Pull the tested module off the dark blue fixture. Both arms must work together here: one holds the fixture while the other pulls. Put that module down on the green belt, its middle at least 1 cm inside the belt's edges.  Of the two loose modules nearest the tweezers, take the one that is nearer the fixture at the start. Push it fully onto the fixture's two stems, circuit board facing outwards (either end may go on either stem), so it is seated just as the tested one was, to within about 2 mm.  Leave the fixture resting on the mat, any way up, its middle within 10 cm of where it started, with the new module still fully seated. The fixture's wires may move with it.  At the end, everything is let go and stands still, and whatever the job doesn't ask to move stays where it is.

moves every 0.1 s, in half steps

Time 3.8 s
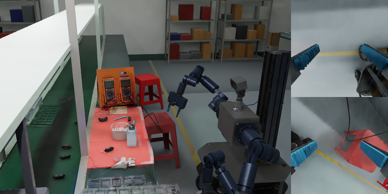C520 R559739809470595497432481571091e620661869 L592799606502600501495499600092e630764569 E500515

R500486500e500486500 L500486500e500486500 B500500497
R500474498e500472498 L498470496e500470498
R500468498e496462502 L496464496e504462500
R502466498e496458502 L498462496e506460503
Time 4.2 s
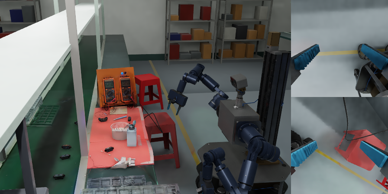C520 R559734809470595497433481572091e620657869 L592794606502600502495498600092e629760569 E500515

R502466498e498460500 L498462496e502462500
R500468496e496460502 L496464496e506462501
R500466498e494456501 L498460496e506458501
R500466498e496460500 L498462496e504460500
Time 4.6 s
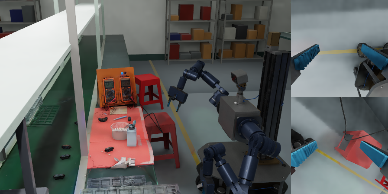C520 R559727809470595497433481571091e620650869 L592787606502600502495498600092e629753569 E500515

R500466496e498462498 L498462496e500462500
R502468498e496460502 L496462496e504462500
R502464498e496458502 L498460496e506458501
R500466498e498460500 L499462494e504462500
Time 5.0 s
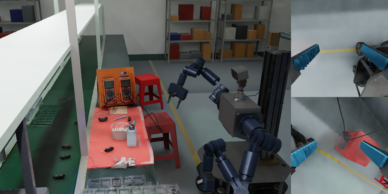C520 R559720810470595497433481572091e621643869 L592780607502600502495498600092e628746569 E500515

R500468498e496460502 L496464496e506462502
R502466498e494456501 L498462496e506458502
R500466498e496460500 L498462496e504460500
R500466496e498462498 L498462496e500462498
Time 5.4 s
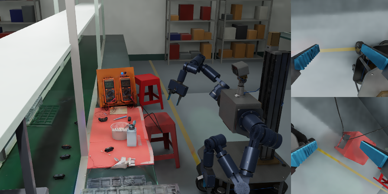C520 R559713810470595497433481572091e621636869 L592773606502600502495498600091e629739569 E500515

R502468496e496460502 L499464494e504462500
R502466498e496458502 L499460494e506460501
R500466498e498462500 L498462496e502460500
R500468498e496460502 L496464496e506462502
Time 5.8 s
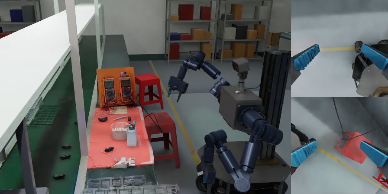C520 R559706809470595497433481572091e621630869 L592766606502600502495498600091e628732569 E500515

R500466498e496456502 L496460496e506458502
R500466498e498460500 L498462496e502460500
R502466498e498464500 L498462496e500462498
R502468498e496462502 L498464496e504462500
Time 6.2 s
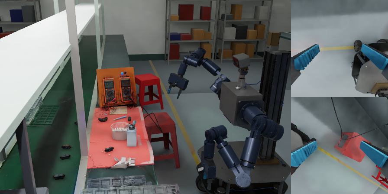C520 R559699809470595497433481572091e621622869 L592759606502600502495498600091e628725569 E500515

R500466498e496458502 L498460496e506458501
R500466498e498460500 L498462496e502460500
R500468498e496460502 L496464496e506462502
R502464498e494456501 L498462496e506458502
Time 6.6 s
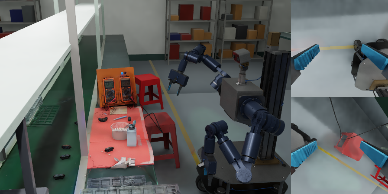C520 R559692809470595497433481571091e620615869 L592752606502600501495499600091e629718569 E500515

R502466498e496460500 L498462496e504460500
R500466498e498462498 L498462496e500462500
R500468498e496460500 L496462496e504462502
R502464496e496458502 L496460496e504458500
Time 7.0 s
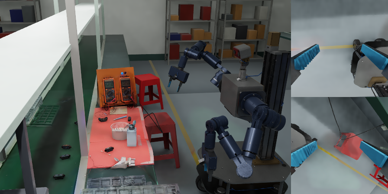C520 R559685810470595497433481572091e620608869 L592745606502600502495498600091e629711569 E500515

R500466496e496462500 L498462496e502460498
R500470500e496460502 L497464494e506462501
R500466498e496456502 L498460496e506460502
R502466498e498460500 L498462496e502460500
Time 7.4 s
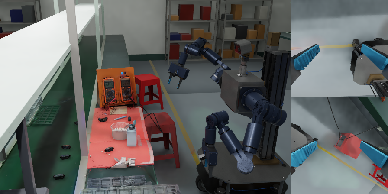C520 R559677809470595497433481571091e620601869 L592738606502600502495498600091e629703569 E500515

R502466498e498462500 L498462496e500462498
R500468498e496460502 L498464498e504462502
R500466498e494458501 L498462496e506460502
R500466498e496460500 L499462494e502460500
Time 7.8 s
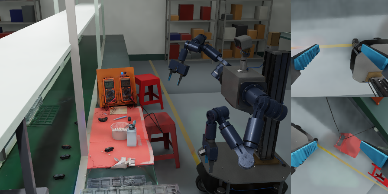C520 R559671809470595497433481571091e620594869 L592731606502600502495498600091e629696569 E500515

R500466498e498462498 L498462496e500462498
R502468496e496460502 L496464496e504462502
R502466496e496458502 L496460496e504458502
R500466498e498460500 L498460496e502460500
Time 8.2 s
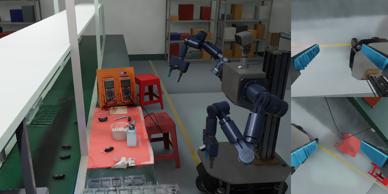C520 R559664809470595497433481572091e621587869 L592724606502600502495498600091e628690569 E500515

R500468498e496460502 L498464496e506462501
R500466498e494456501 L498462496e506458501
R502466498e498460502 L498462496e504460500
R502466498e498462500 L498462496e500462500
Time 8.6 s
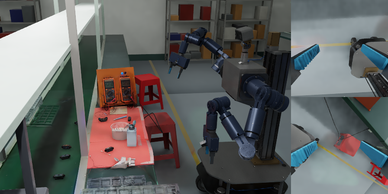C520 R559657809470595497433481572091e621580869 L592717606502600502495498600091e629683569 E500515

R500468498e496460502 L496464496e504462502
R500466498e496458502 L497460494e504458500
R500466498e498460500 L498462496e502460500
R500468498e494460501 L496464496e506462502
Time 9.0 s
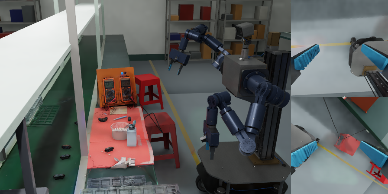C520 R559650810470595497433481572091e621574869 L592710606502600502495498600091e628676569 E500515

R500464498e494456501 L498460496e506458502
R502466498e496460500 L498460496e504460500
R502466498e498462500 L498462496e500462498
R500468498e496460502 L498464496e506462501
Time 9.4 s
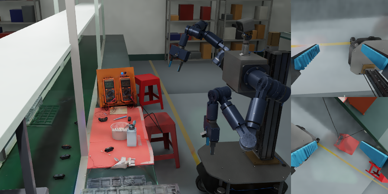C520 R559643810470595497433481572091e621567869 L592703606502600502495498600091e628669569 E500515

R500476496e496468500 L496472496e506470501
R500492496e496486500 L498488496e502486500
Re498496500 L499496494e502496500
Re498496500 L499496494e502496500
Re498496500 L498498496e502496500
Re498496500 L498498496e502496500
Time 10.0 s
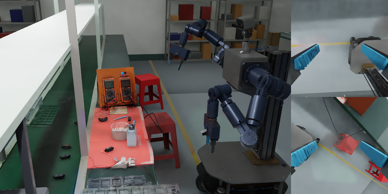C520 R559641809470595497433481571091e620564869 L592701606502600502495498600091e629667569 E500515

hold
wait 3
R498500496e500498498
R493502485500498502500e495494492
R488508471498496504500e490488481
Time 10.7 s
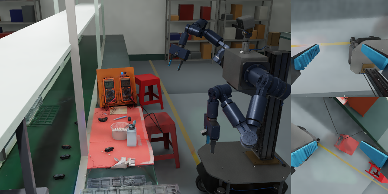C520 R558642807469595496432481571091e619563867 L592701606502600502495499600091e629667569 E500515

R481512458498494504500e486482471
R476516446498492506500e479478458
R473522434497490508500e478474448
R472526425497488508500e477472438
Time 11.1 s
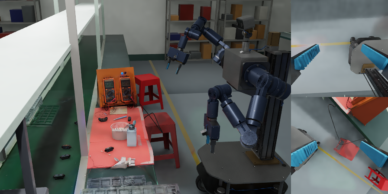C520 R553646795466594492429480567091e615558858 L592701606502600502495499600091e629667569 E500515

R473530419497488510500e476470430
R475534416497486510500e478472422
R479536414497484510500e481472414
R481538414497482510500e486474408
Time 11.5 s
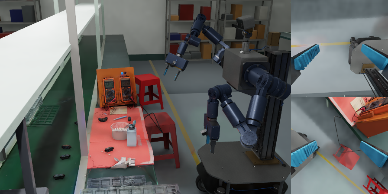C520 R548653776460591485424476560091e611553841 L592701606502600502495499600091e629667569 E500515

R485542416497480510500e490476403
R491544419497480508500e497480397
R496544425497478508500e501484394
R500544432497478508500e507490394
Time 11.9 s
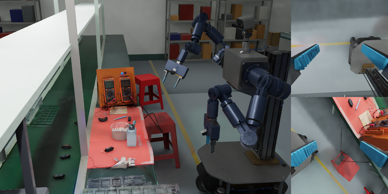C520 R546663760458587477417473549091e611549820 L592701606502600502495499600091e629667569 E500515

R505542438500476506500e511496395
R509540445502476504500e515502397
R512536453502478502500e520506401
R515534461502476502500e524510406
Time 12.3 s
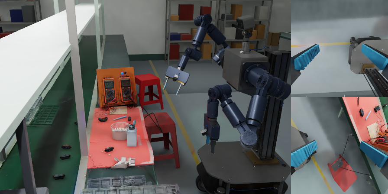C520 R548671749460586469411470534091e614550799 L592701606502600502495499600091e629667569 E500515

R519530467500482500500e528514410
R524528476506476499500e529516422
R522522480504480498500e526520428
R521518486504482498500e527520436
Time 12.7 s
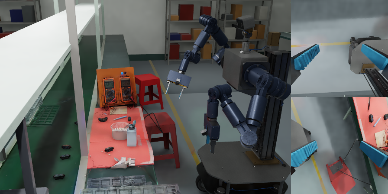C520 R552677743466587466406471520091e619553783 L592701606502600502495499600091e629667569 E500515

R519514490502486498500e525520446
R517512493504486498500e520518455
R514508495504490496500e517516465
R510506497502494498500e512512475
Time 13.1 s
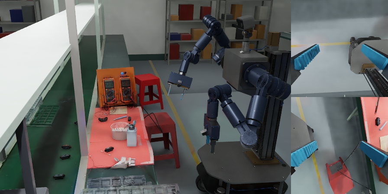C520 R555679742470589465405472511091e623557774 L592701606502600502495499600091e629667569 E500515

R506504499e507506487
Re502502494
hold
hold
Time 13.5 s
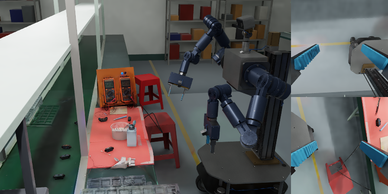C520 R556679742470589465405472511091e624557772 L592701606502600501495499600091e629667568 E500515

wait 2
L502500500e502500498
L506506495502498498500e513500491
L515516487506496497500e530500480
L522522480510494495500e545500470
L528524472511494493500e557496463
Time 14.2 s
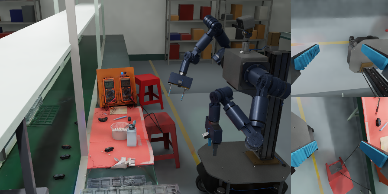C520 R556679742470589465405472511091e624557772 L595704603504600507492493599091e636666564 E500515

L533524467510492495500e568490455
L533522461512490497500e578482450
L532518452512492499500e584472449
L528512448510492503500e586460449
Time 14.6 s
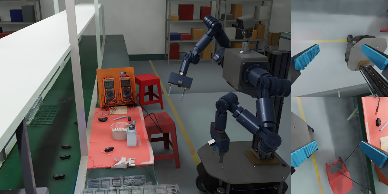C520 R556679742470589465405472511091e624557772 L601708594504599516486484598091e652662554 E500515

L523502446507494507500e584446449
L515490445505498508500e576432452
L504478448501502512500e566418457
L490468455499506518500e553408462
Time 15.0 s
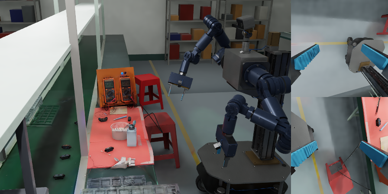C520 R556679742470589465405472511091e624557772 L602705583495598520487480597091e667647544 E500515

L477458468498514520500e539402469
L463452489498522522500e518398475
L451446514498528524500e499398482
L444444542498534524500e479404490
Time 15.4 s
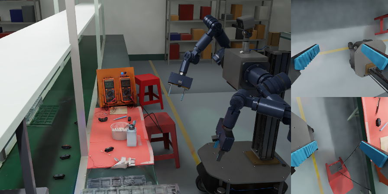C520 R556679742470589465405472511091e624557772 L593694583481596521508481598091e670627539 E500515

L442448571502540524500e462412497
L443452604506544525500e448424504
L451456632510548521500e435436511
L463458653516550521500e426450516
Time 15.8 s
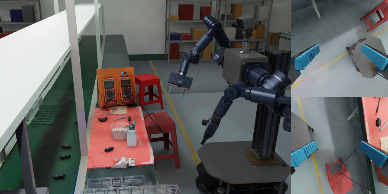C520 R556679742470589465405472510091e624557772 L581683606472590534544480588091e659612540 E500515

L482464673521550518500e424468520
L499462679525548516500e422480524
L517462680529544512500e424494524
L530458669529540510500e430504526
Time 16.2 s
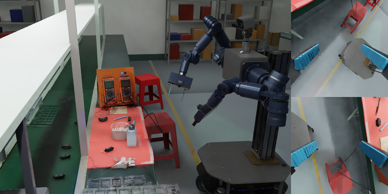C520 R556679742470589465405472510091e624557772 L581674643477578559573473563091e644608545 E500515

L539458656529536508500e436510527
L543456636530530504500e444516523
L543458612528524502500e456518520
L537464585522518502500e466516517
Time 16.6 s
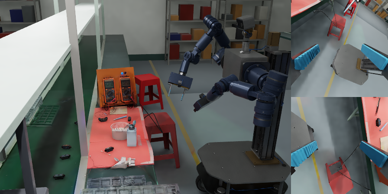C520 R556679742470589465405472510091e624557772 L589665669488563577585466541091e633611549 E500515

L527472560516512501500e475512514
L517482536510508501500e485508507
L509492513e496504502
L504498502
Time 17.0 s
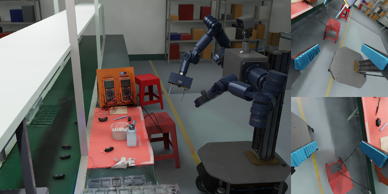C520 R556679742470589465405472510091e624557772 L592662676491558581587465534091e630612551 E500515

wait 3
B505500500
B510500500
B515500500
B519500500
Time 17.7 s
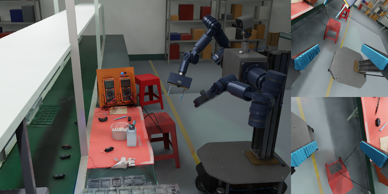C520 R554679742470589465405472510091e622557772 L590662675491558581587465534091e628613551 E500515

B520500500
B521500500
B521500500
B521499500
